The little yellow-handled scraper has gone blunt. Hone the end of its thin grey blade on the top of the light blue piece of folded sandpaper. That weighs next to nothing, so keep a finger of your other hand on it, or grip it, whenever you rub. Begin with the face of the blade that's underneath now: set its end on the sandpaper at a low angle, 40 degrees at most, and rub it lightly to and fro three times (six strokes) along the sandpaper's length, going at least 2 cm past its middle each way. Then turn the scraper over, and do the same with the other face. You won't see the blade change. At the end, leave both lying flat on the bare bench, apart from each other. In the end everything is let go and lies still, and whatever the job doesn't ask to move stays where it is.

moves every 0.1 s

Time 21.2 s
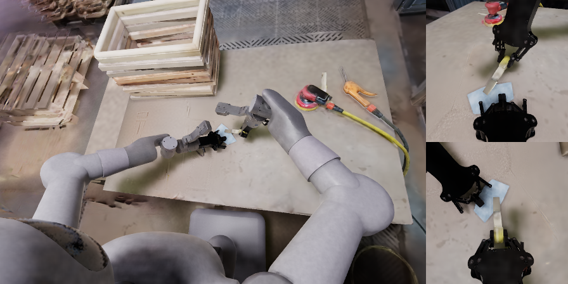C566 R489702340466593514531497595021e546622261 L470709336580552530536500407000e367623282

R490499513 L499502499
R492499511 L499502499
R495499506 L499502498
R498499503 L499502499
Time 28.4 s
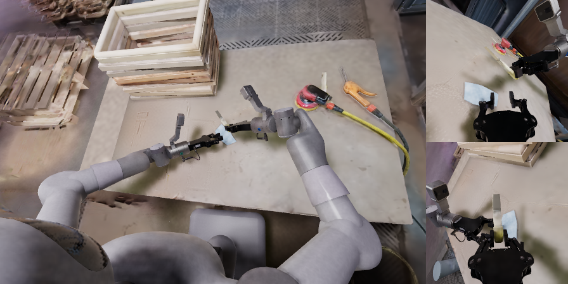C566 R476687339425558531565558550021e548640242 L465697334592521534539432437034e358633272

R493503493495512512490 L496488504490493487500
R492503494495512512490 L495490504489493487500
R489503492494511513490 L495489504489493487500
R490502492494512513490 L495489504489492487500
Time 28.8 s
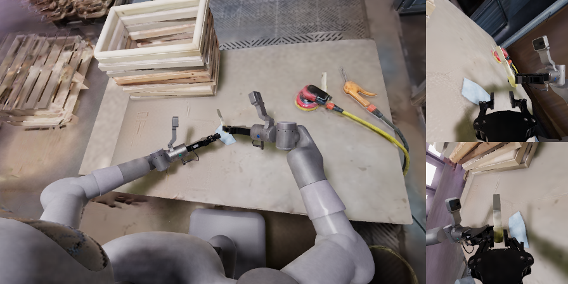C566 R474686338422546542560572534021e546647234 L464694334591511540531416455034e356637268

R490502493494512513490 L495488503489493486500
R489503493494511512490 L495488502490493487500
R493504494496506507490 L496492504494495493500
R493502494497506507490e497506487 L497492504495496493500
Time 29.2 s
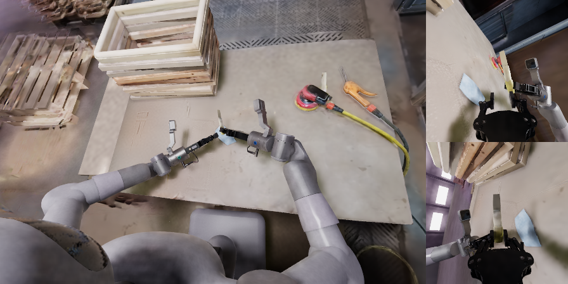C566 R471685337422537550553582521021e542652226 L462691334589504546521407469034e355640265

R494499497497509509490 L496490505493495490500
R493502494496507508490 L497491503494495491500
R493502494496506507490 L497491503494496493500
R494501496497507507490 L496491504494496493500
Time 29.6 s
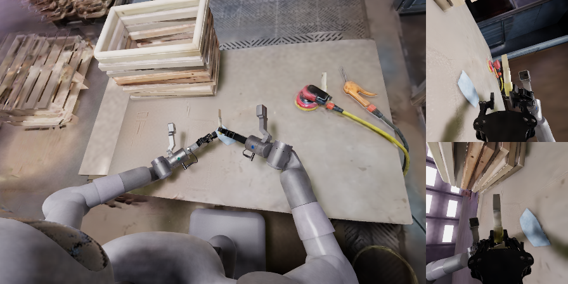C566 R469685336424531557545589512021e540655221 L461690334586500551511403480034e355642262

R494501496497506507490 L496491505495495493500
R494502495497505506490 L497492504496496494500e499510488
R494500497498505506490 L497492504496496494500e499511486
R494500496497505506490 L495493504495495493500
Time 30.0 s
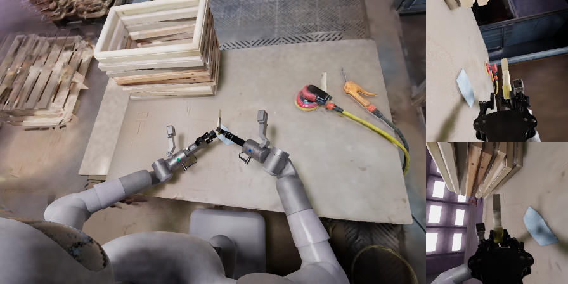C566 R468684336426526562538592507021e537657218 L460688334584497554504401488034e354644258

R494501496497506506490 L497493504495496493500
R494500496497506507490 L497492504495496493500
R495501496498503504490 L498493504498497496500e501509488
R496501497498504504490 L498493503497497495500e502511485
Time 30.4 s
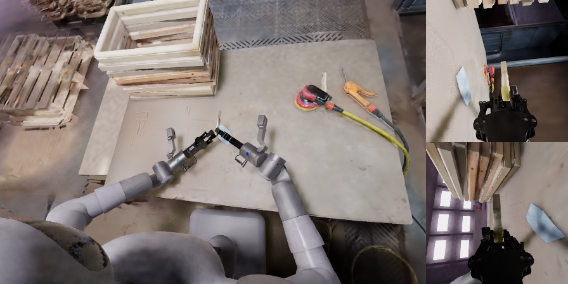C566 R466684335429522567531595501021e534659214 L460687334582495558497400495034e354647255

R496499498497507507490 L497493505493495491500
R494500496496508509490 L498492504493495491500
R496501496498504505490 L499493503497497495500
R496500497498503504490 L499493503498497496500e504510486
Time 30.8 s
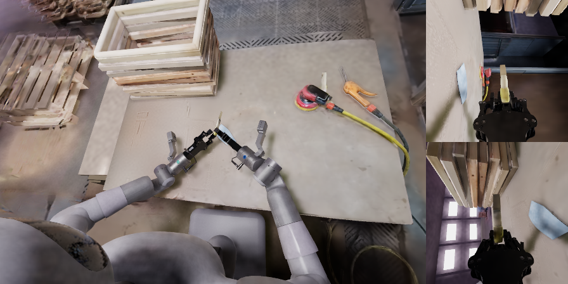C566 R465684335433519572522597495021e530661210 L459686334578493562488401503034e354649251

R497498498498504504490 L499492505497497495500e505512483
R496500497499502503490 L499494504498497496500
R498501498 L499495504
L499495504
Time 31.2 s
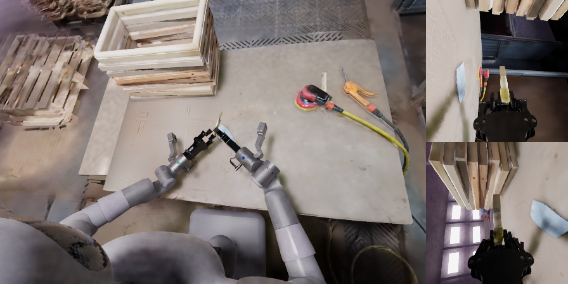C566 R465683335435517574518598494021e528662208 L459686334576492564484402506034e356653246

L499495505
L499495505
L499496504
L499497502
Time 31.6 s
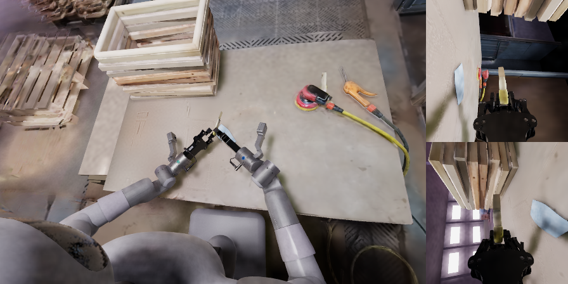C566 R465683335435517574518598494021e528662208 L459685334576491565484402506034e356653246

L500498501
hold
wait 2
L503499505
L507499509
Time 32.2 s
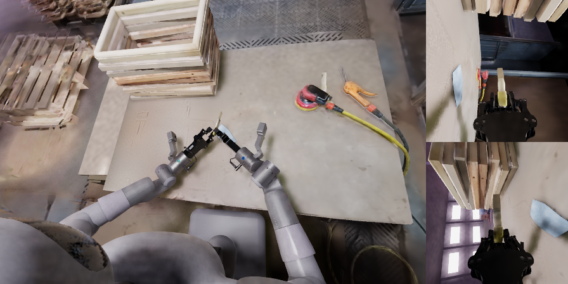C566 R464683335435517574518598494021e528662208 L459684336575491565483402505034e357653247

L509498510
L508498508e512509495
L505499505e510509491
L503502504498498499500
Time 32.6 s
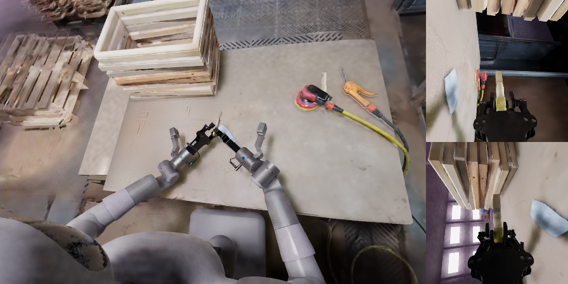C566 R464683335435517574518598494021e528662208 L462682339576490565483402505034e361655246

L503503504
L504501503
L503501504
L503500504500499501500e508506495
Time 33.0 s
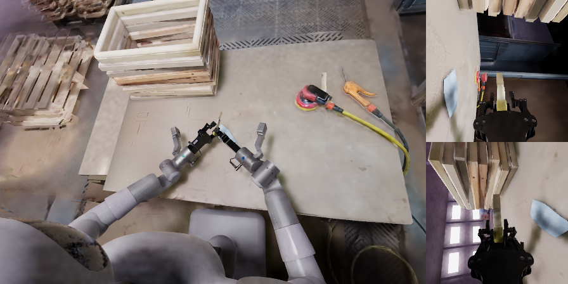C566 R464683335435517574518598494021e528662208 L464683340575491566483402506034e362656247

L503501503e509507493
L504502501
L504502502
L502502501500500500465
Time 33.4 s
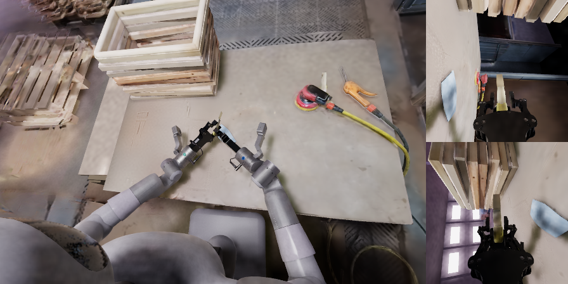C566 R464683335435517574518598494021e528662208 L465683342574491567483402505034e365658245

L501501500500500500465
L500501499500500500478
L501500499500500500482
L501500499500500500482
L501500499500500500482
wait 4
R500501500500500500516
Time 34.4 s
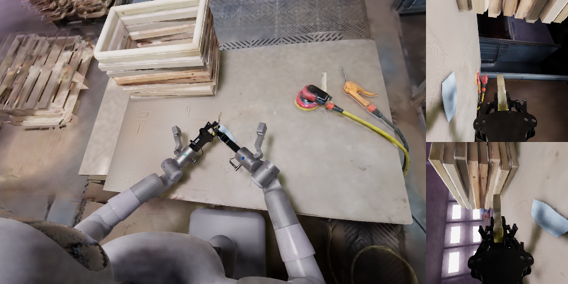C566 R464683334435517574518598494021e528662208 L465683342574491567484401505018e365658245

R500501500500500500516
R500500500500500500513
R499497499
R499497499
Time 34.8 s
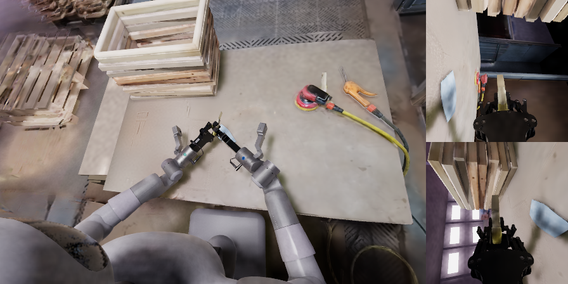C566 R465683335435517574518598493035e528662208 L465683342574491567483402505018e365658245

hold
hold
R502498498
R505498495
R506500493 L497502498
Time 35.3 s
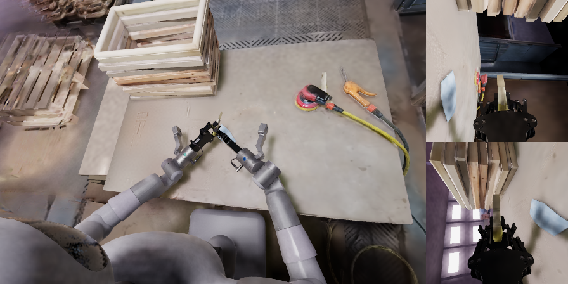C566 R466683333435517574518598494035e530661207 L465683342574491567483402505018e365658245

R507501493500500499500 L494503496500501501490
R507502494504497495500 L492505496502504506490
R507503495507494493500 L492505497504506511490
R507505496509493491500 L491504499506507514490
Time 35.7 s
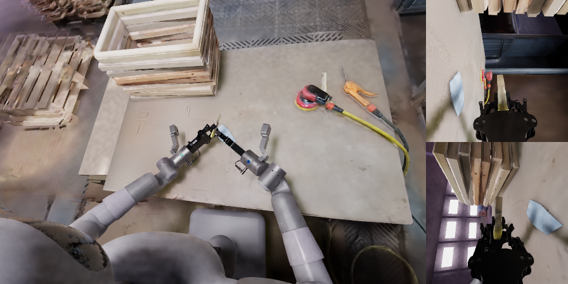C566 R468683331432516572525597502035e533659206 L462685340579497562494400502018e361655247

R507505498510493490500 L491503499506508515490
R507507499510492490500 L491504500506509515490
R507507500510492490500 L492503500507509515490
R506507501510493489500 L492503501507508515490
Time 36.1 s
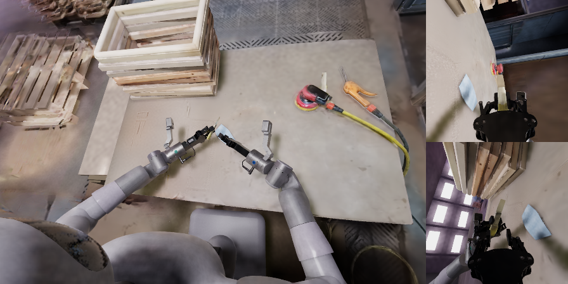C566 R470686330427516567536592518035e538657209 L460687339585508552513401494018e355650250

R505507502510493489500 L492503501506508515490
R505507502510492490465 L493503501506509515490
R505507504510492490465 L493502501507509515490
R504508504510493490478 L493502502507508515490
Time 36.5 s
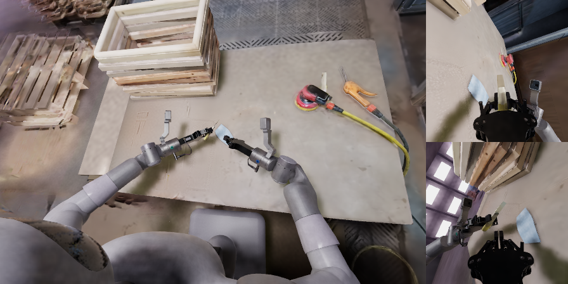C566 R472690330422518560548580537001e542654215 L457690339587525542535408481018e351644256

R504507504511493490500 L493502502506508515490
R504508504511492490500 L494502502506509515490
R504507505510492490500 L495501502507509514490
R503507505510493490500 L495501503507508514490
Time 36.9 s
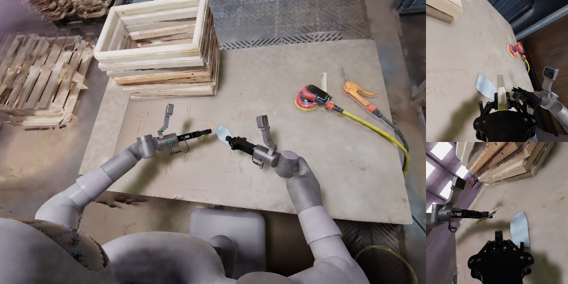C566 R473693331419521554553565554000e544652221 L455692339585540533551420467018e349638260

R503506505511493490500 L495502502506508515490
R502507504510492490500 L496501502506508515490
R502507504510492490500 L496500503507508515490
R502507505511492490500 L497501503507509515490
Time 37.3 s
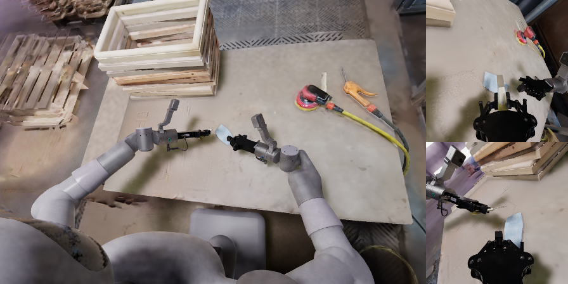C566 R474697331416526548554548569000e545650226 L452694339578556527562436454018e350634265

R502507505511493490500 L498501502506509514490
R502506505510493490500 L499500502506509514490
R501507504510492490500 L499501503507508515490
R501507505511492490500 L501500503507509515490
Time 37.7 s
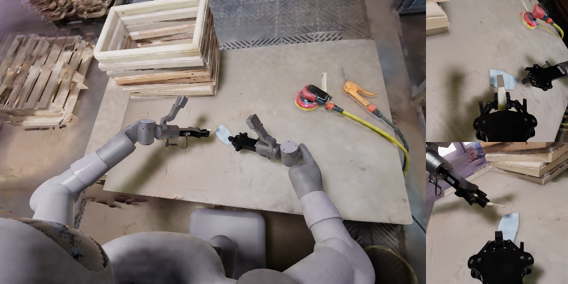C566 R475700333416532543552528581000e545649231 L451695340567570523567455441018e352629270

R500507504510492490500 L502500501506509514490
R499503503506496495500 L502498502504505508490
R500502503506496495500 L501499501504505508490
R500506502507494493500 L500502501505506511490
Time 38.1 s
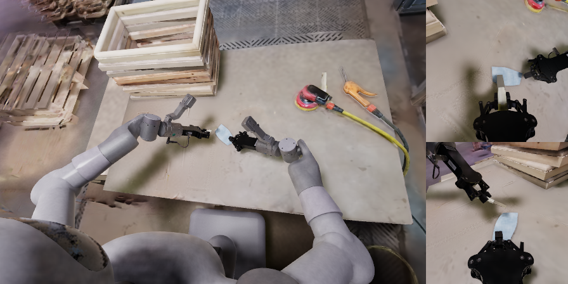C566 R475703333416537540547514587000e545648234 L451696340557579522567470433018e355626274

R500504503506495494500 L503499501504505508490
R500503503505496495500 L503499501503505508490
R500504502505496495500 L501501501504506509490
R499504502505497496500 L502499502505506508490
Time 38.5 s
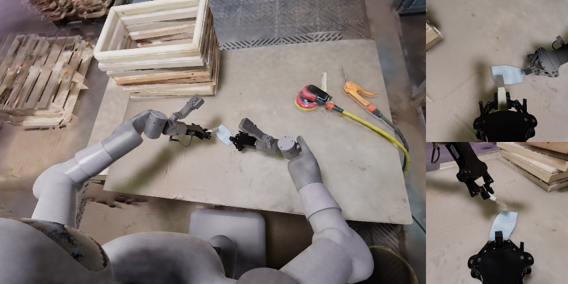C566 R476705334416540538542503591000e545647236 L451697340549584522565482426018e358624278

R499503502503498498500 L500500502503503506490
R499503501 L502499501502503506490
R499503501501499499500 L502500501503504507490
R499504501 L502500502504505508490
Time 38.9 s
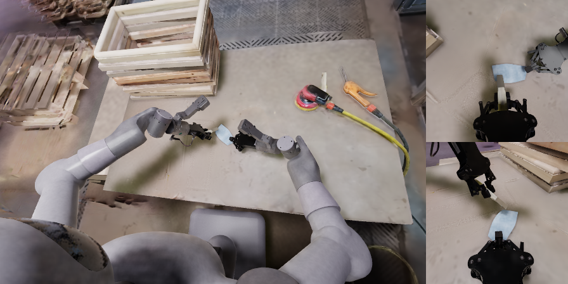C566 R476706334417541537541501591000e544647237 L451697340542588523562491422018e361622280

R499503502 L501500502503504507490e507487509
R499503501 L501500502503503505490e506487508
R499504501 L500500504503503504490
R499504501 L501501502502502503490
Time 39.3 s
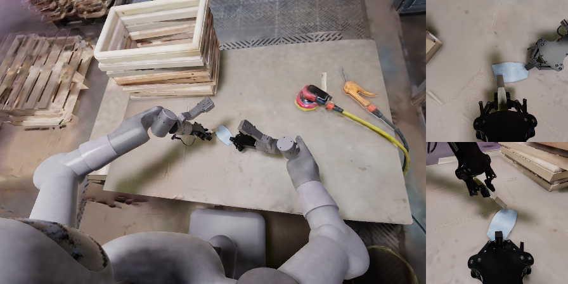C566 R476708335417541537541501591000e543647238 L452698340537590524559498419018e364619283

R499504501 L501501501
R499504500 L500502501
R499503500 L500502501e501493503
R500503500 L500502501e502493503
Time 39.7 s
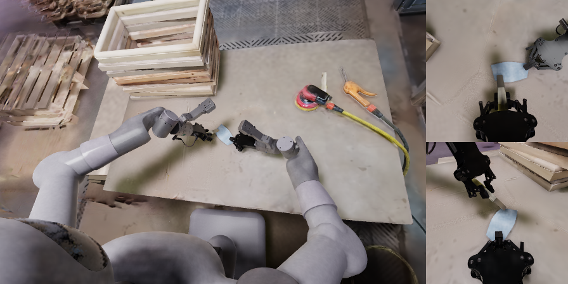C566 R476709335417540537541500591000e542648238 L452699340536590524558498419018e364618283

R500504499 L499501503
R500504499
R500504499
R500504499
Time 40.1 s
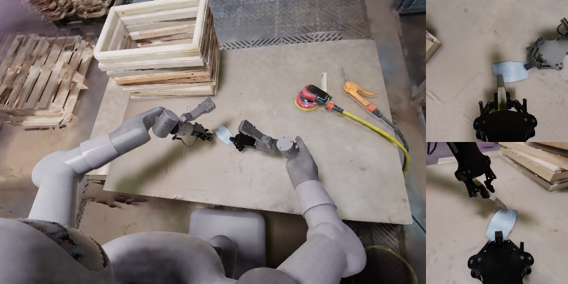C566 R475709335416540538541500591000e542648238 L452699340536590525558499419018e364617283

R500504499
R500504498
R500504498
R500504498
R500503498
R500503498
R500503498
R500503498
R500503498
R500503498
R500503498 L500502500500501500490
R500503498 L499505499
R500503498 L499505499499501500490
R500503498 L499504498
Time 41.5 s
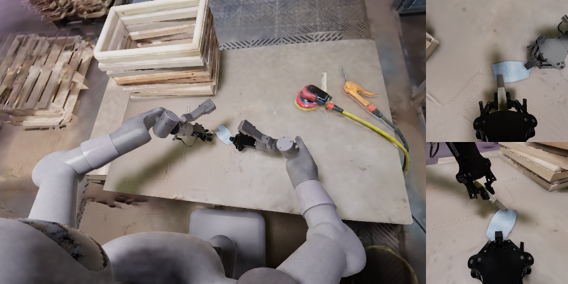C566 R475709335416540538541500591000e542648239 L452701340536590524557499418018e365617284

R500503498 L499505499499501501490
R500503498 L499506498498501502490
R500503498 L504504492
R500503498 L508504484
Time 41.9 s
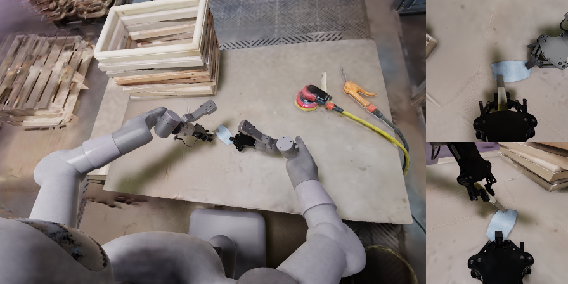C566 R475709335416540538541500591000e542648239 L452702339534591523557499418018e366618284

R500503498 L515504474498500501490e504501501
R500503498 L520504468e507502502
R500503498 L519502471
R500503498 L517502474499501501490
